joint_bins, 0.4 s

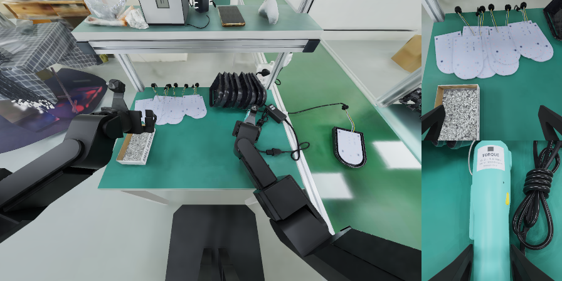R joints -12 0 29 -88 4 -50 65, 563 -136 26, 57 -23 -79, -37 -93 0, 38. L joints 16 -51 -39 127 40 47 -55, 512 264 184, 74 -6 -67, -8 -100 0, 97. Torso joints 20. Base. Camera 217 26 537, 50 0 -87, 0 -100 0

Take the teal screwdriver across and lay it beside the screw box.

135 129 135 111 145 123 151 52 136 149 120 128 121 139 112 172 128 128 128 128
